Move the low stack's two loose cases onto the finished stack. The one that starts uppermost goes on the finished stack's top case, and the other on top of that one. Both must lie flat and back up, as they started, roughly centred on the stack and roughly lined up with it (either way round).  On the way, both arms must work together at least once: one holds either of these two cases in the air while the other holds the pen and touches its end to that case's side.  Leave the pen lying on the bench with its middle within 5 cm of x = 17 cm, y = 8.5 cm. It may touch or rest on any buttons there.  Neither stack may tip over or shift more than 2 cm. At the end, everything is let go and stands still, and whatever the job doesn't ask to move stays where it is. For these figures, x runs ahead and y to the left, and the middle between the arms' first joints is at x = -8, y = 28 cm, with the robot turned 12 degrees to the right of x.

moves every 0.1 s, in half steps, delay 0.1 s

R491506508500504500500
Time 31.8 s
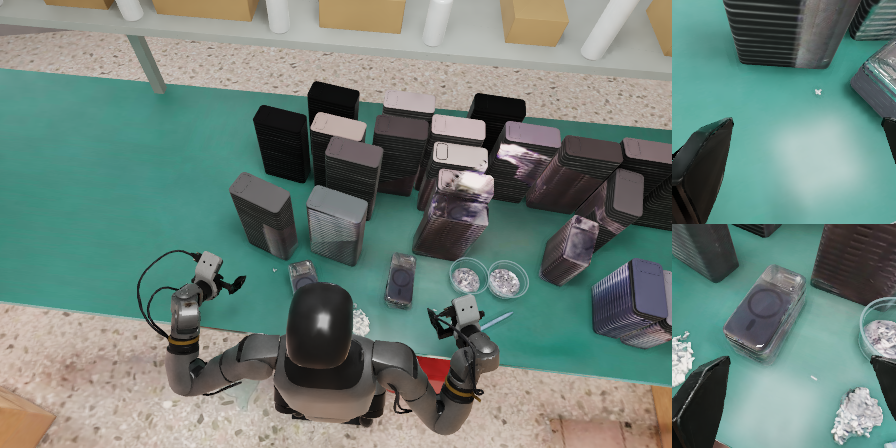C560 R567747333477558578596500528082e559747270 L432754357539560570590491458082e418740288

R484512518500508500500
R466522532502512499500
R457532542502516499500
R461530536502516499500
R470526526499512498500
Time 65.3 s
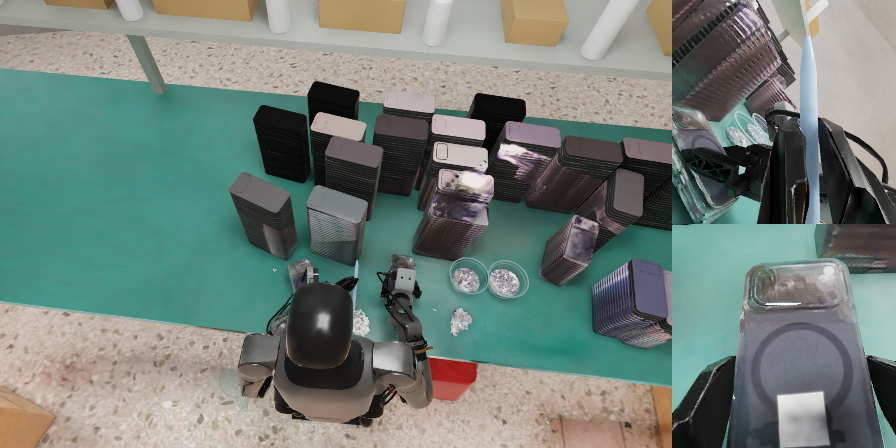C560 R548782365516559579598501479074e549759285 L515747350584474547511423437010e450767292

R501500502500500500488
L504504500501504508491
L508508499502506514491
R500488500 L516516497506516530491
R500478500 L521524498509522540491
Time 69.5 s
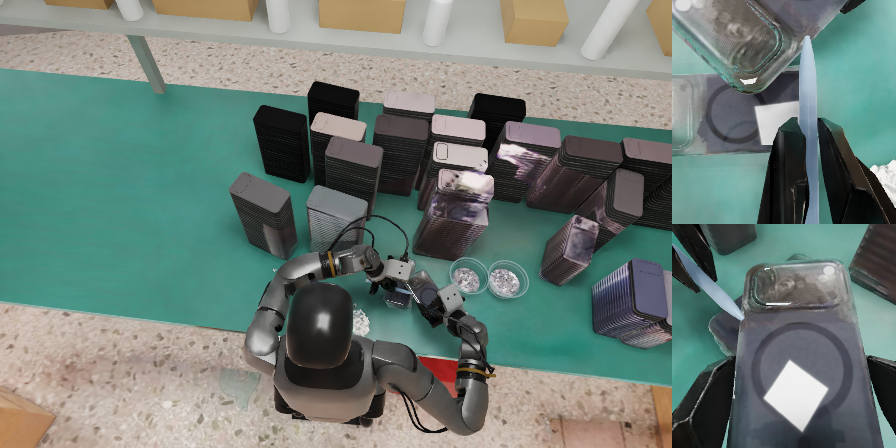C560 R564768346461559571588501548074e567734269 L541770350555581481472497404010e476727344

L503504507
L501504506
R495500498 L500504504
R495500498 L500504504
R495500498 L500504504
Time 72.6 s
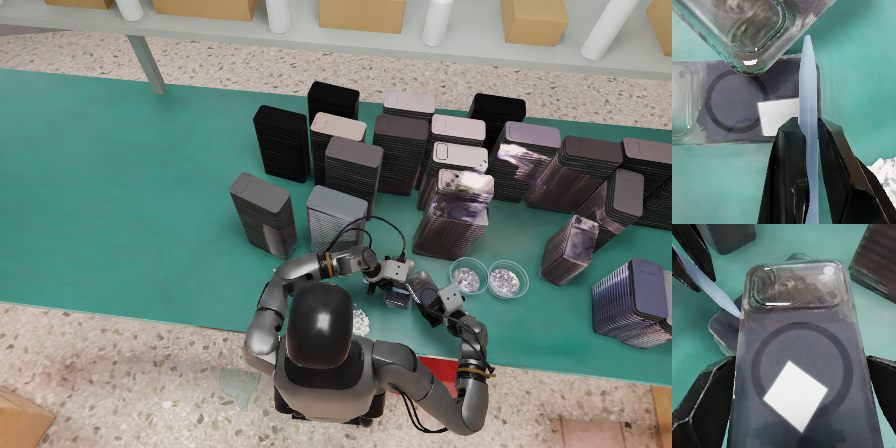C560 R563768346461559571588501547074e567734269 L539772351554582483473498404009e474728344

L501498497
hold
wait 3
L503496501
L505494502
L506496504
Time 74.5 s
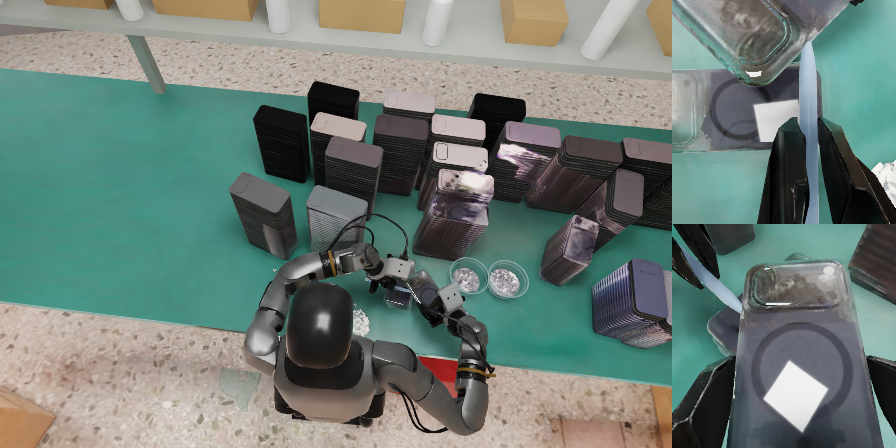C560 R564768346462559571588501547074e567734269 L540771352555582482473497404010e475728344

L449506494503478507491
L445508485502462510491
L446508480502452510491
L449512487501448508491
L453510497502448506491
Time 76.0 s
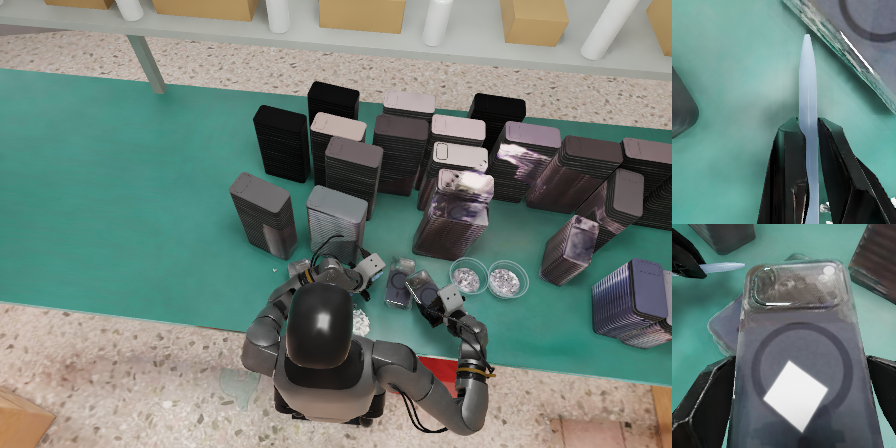C560 R564768346461559571588501547074e567734269 L526785362545583532561498421010e467748336

L516540511
L509534500
L503520497
L503514492
L502506490500504500517
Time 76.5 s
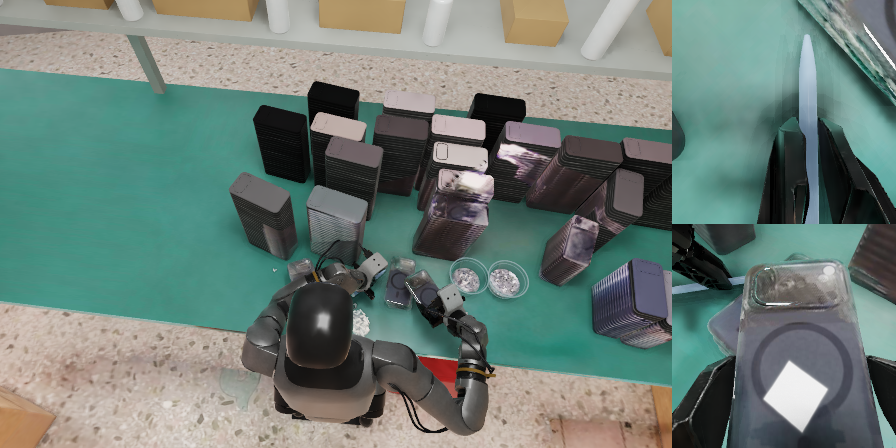C560 R564768346461559571588501547074e567734269 L529792366545582535564498423010e469748335

L500506491500504500517
L502504490500504500513
L503504492
L504502494
L502500495
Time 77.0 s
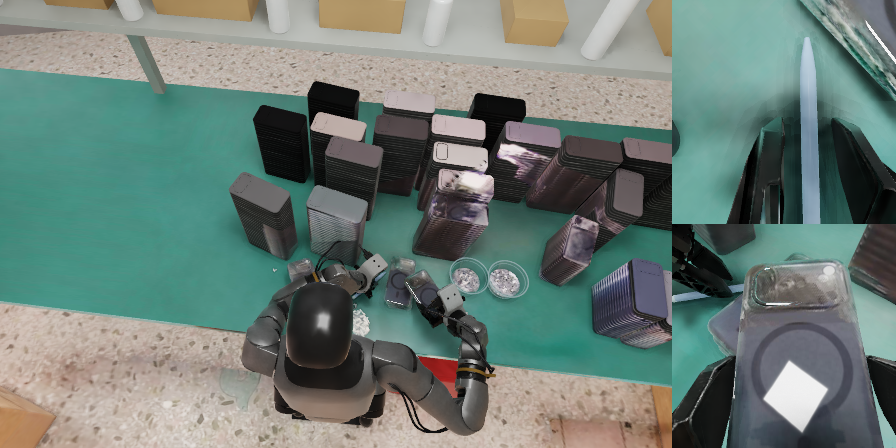C560 R564768346461559571588501547074e567734269 L529792365545582535563498423025e469749335

L503500497
hold
hold
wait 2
L498486501
L498472501
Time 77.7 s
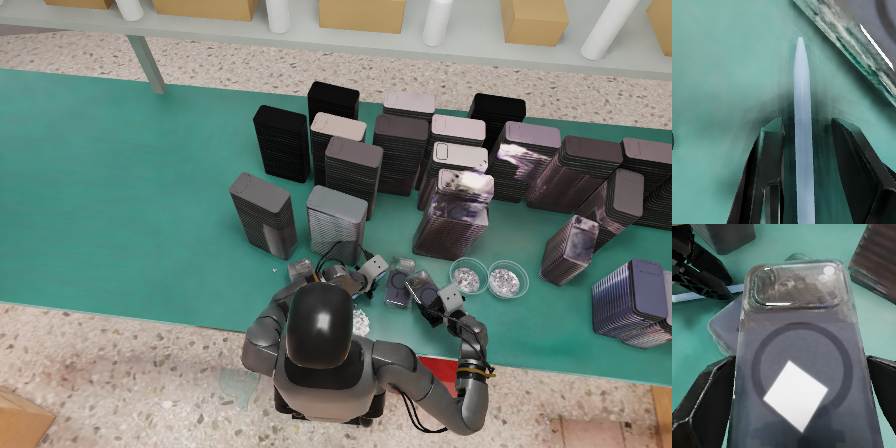C560 R564768346461559571588501547074e567734269 L529792364545582535563498422025e469749335

L495444489503504497500
L493426479504508494500
R488494498 L469424463508516488500
R478490499500498500490 L444430452511520484500
R452472499498492501490 L413436455513520484500
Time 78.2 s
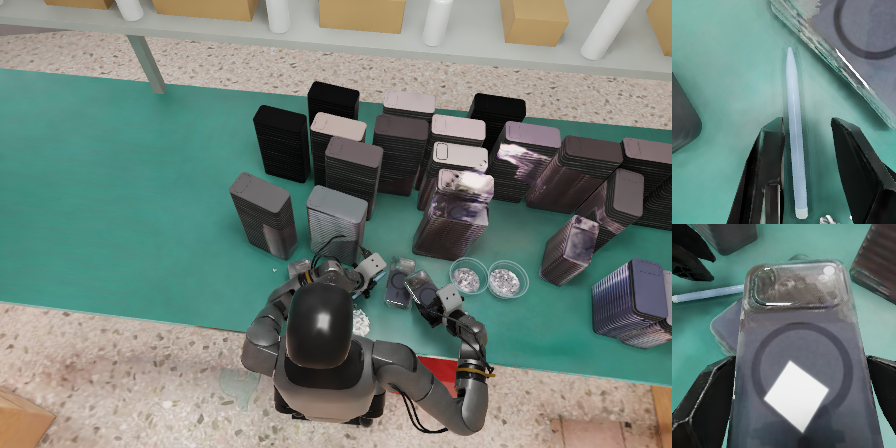C560 R562768345461559571588501548074e568734269 L525781361549580535559500419025e464749335

R432456499498488501490 L405434456512520482500
R402444501497480499490 L388440468509512485500e369478479
R384442505497478499490 L385442471506508484500e361460467
R375450508496478500490 L390446473503506486500
R375462508494480501490 L399450474503504486500
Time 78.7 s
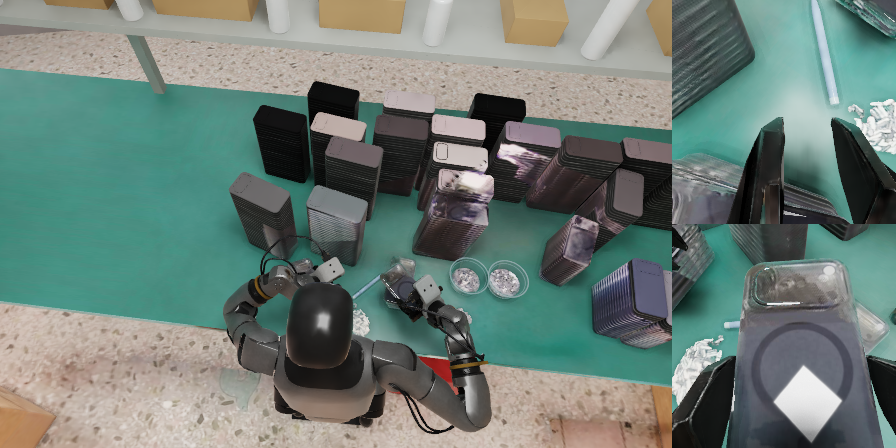C560 R544757347453560565581499559074e570731273 L499770355558573536553501415025e437747328

R385480506492486501490 L400452485503498488500
R394496502490492502490 L395454495505494491500e412438403
R405510502488498503490 L399456498507492495500e427432397
R411518501487500501490 L402454501511492495500
R417524504487504501490 L404454500511492495500
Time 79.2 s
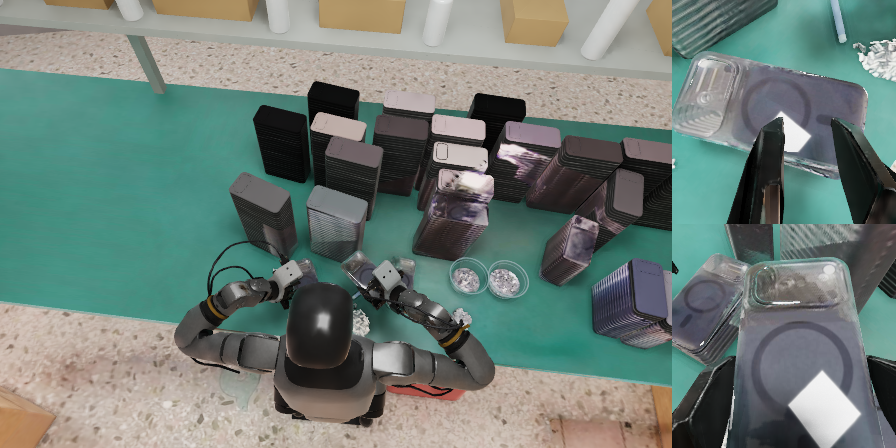C560 R519749352448558562575497566074e574730293 L476764348561571534554493416025e417736308

R417528504486506502490 L396452506514490498500
R417534505487510501490 L387454501513488501500
R419538509488514498490 L378458496512484503500
R416544512492524497490 L382464488509484507500
R415546515496530495490 L392468482509486507500
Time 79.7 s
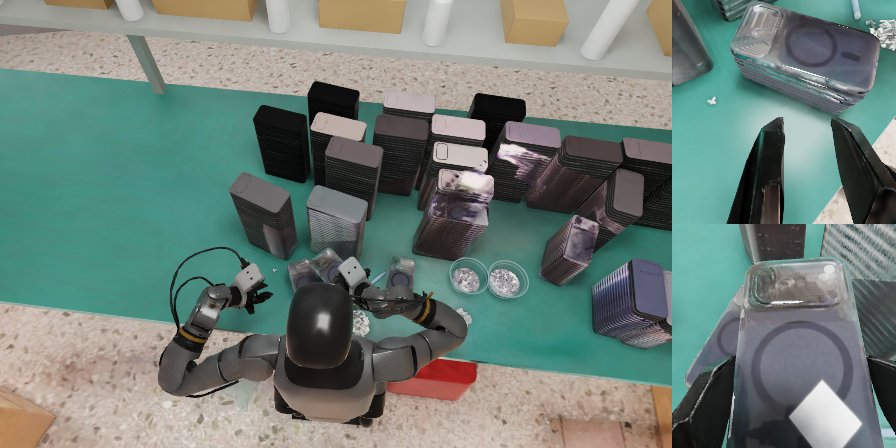C560 R499752355449558563578501562074e564737316 L454758344561568540560493421025e415732287

R417556514498538494490 L417478484507490506500
R424558520503544492490 L438488488506494504500
R442556517506542493490 L465494495
R461556515508538492490 L480498498
R483544512507524495490 L489500500
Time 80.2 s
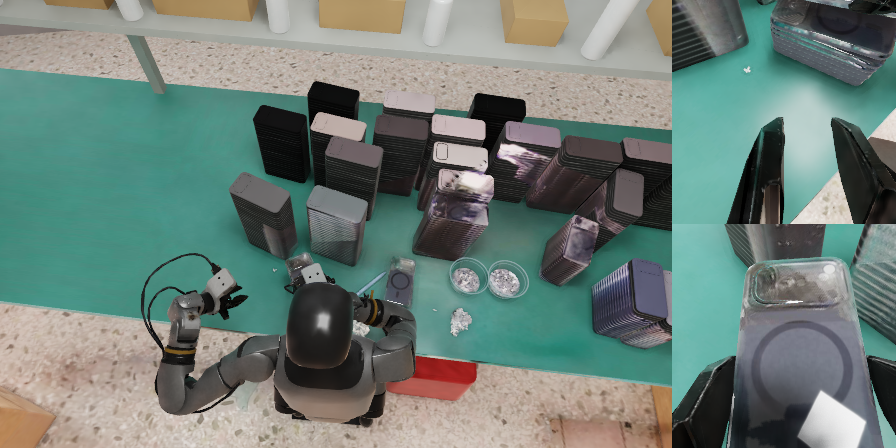C560 R480764356467561572592503539074e539751323 L441755342559566546564497423025e417732278

R490532507507510497490 L491500500
R497522503506502498490 L493502499
R494518501e494514481 L493502499
R494508501e492512482 L493500499
R494500502 L496500500
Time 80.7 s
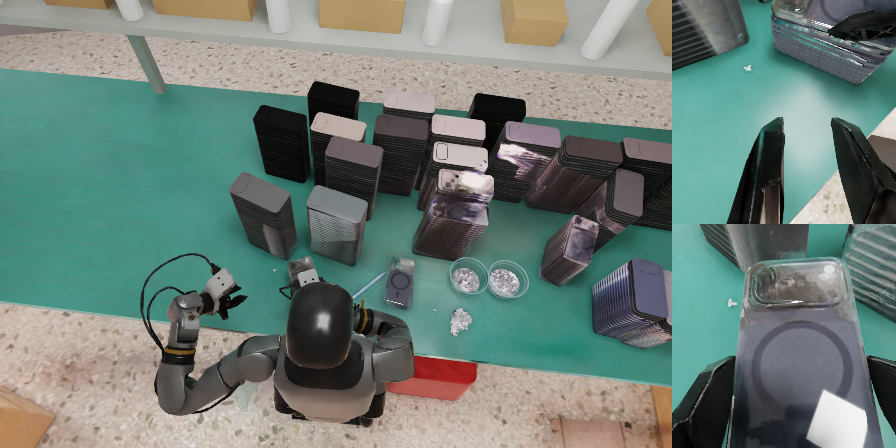C560 R479772357475561575595501531074e536755319 L441755342558567546564497424025e417732278

R493496503506496499514
R494496502504498500508
R496496500504498498506
R495496498
R495496498
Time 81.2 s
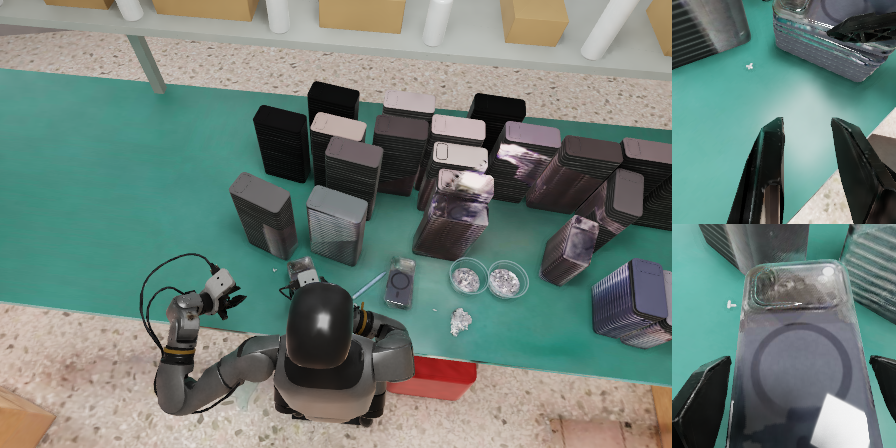C560 R479772358475560576595501531081e535756317 L440755342558567546565497424025e417732278

R496496500
R498496501
hold
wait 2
R501490497
R500478496
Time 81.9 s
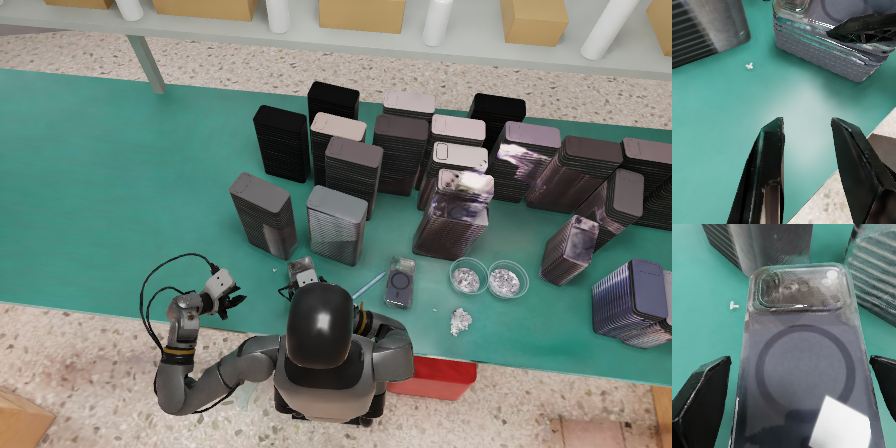C560 R478771358475559577595499532081e535756318 L440755341558567546565497424025e417731278

R506466493499496503500
R510460493499490503500
R534458498499482503500e537490506
R553456501499474503500e565480504
R563454499498480501500
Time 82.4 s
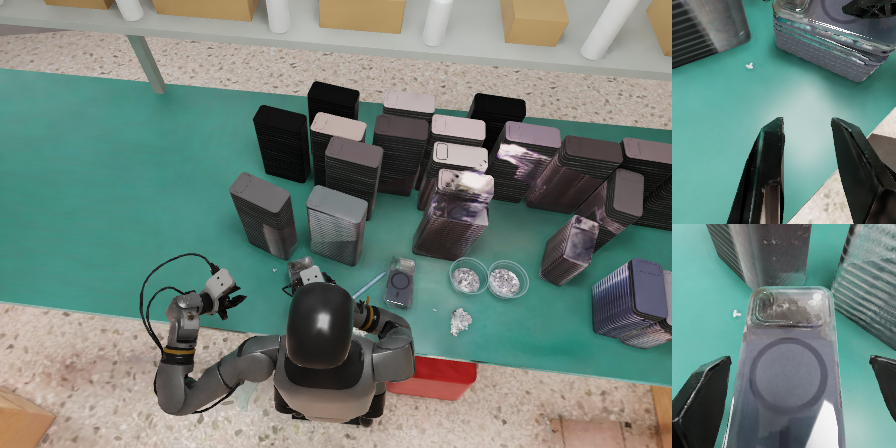C560 R483764357470558576593499538081e538754320 L440755341558567546565497424025e417731278

R556452493496486502500
R538460492495490504500
R531474495497494503500
R514486496
R504494498
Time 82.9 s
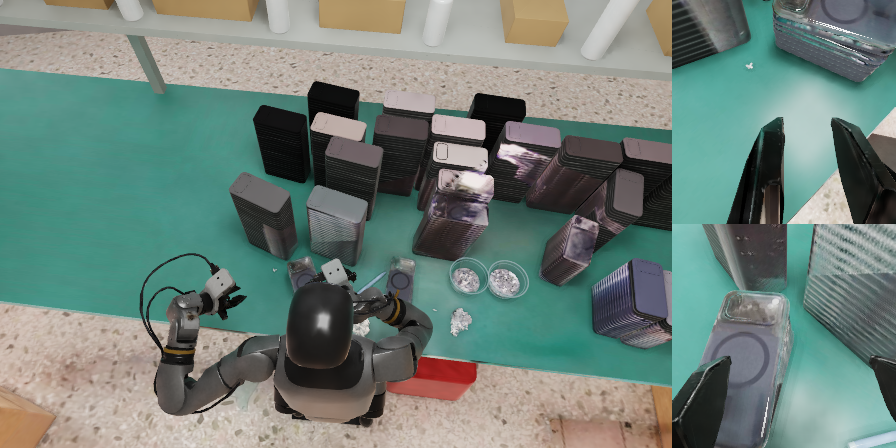C560 R493756357463558572589499546081e550749321 L440755341558567546565497424025e417731278

hold
hold
hold
hold
hold
hold
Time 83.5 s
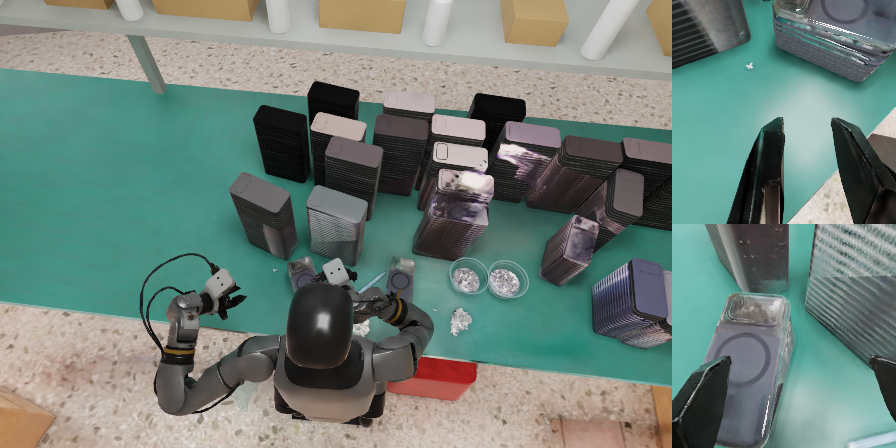C560 R493755357462558572589500546081e550748321 L440755341558567546565497424025e417731278

hold
hold
hold
hold
hold
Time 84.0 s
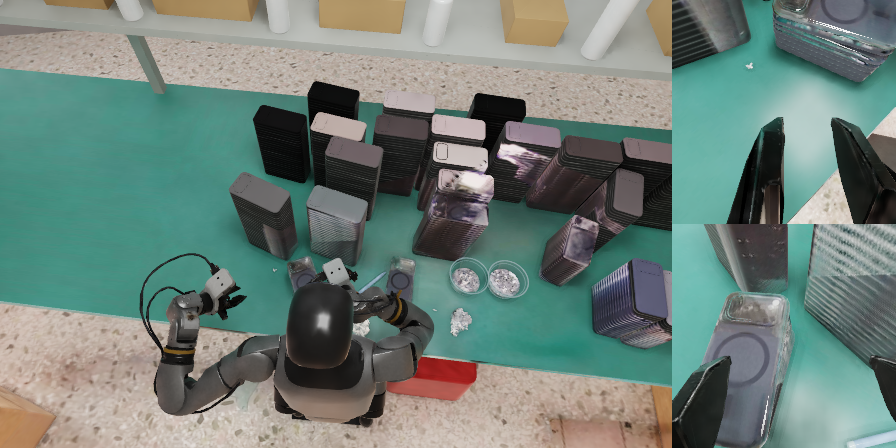C560 R493755357462559572589500546081e550748321 L440755341558567546565497424025e417731278

hold
hold
hold
hold
hold
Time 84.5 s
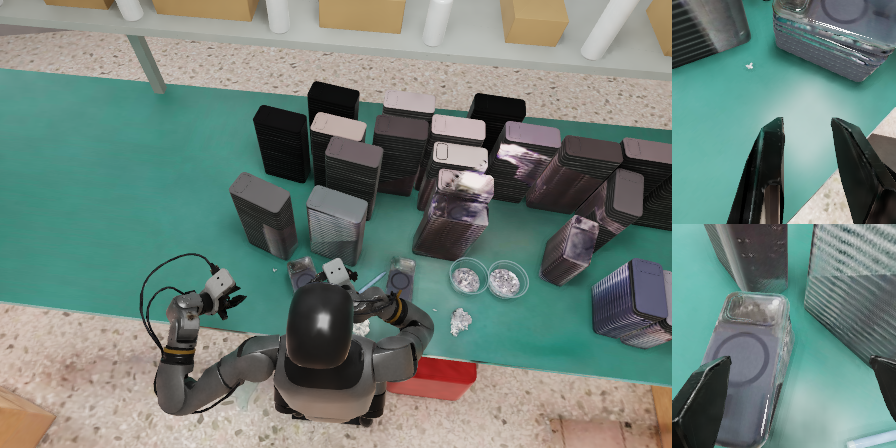C560 R494755357462559572589500546081e550748321 L440755341558567546565497424025e417731278

done
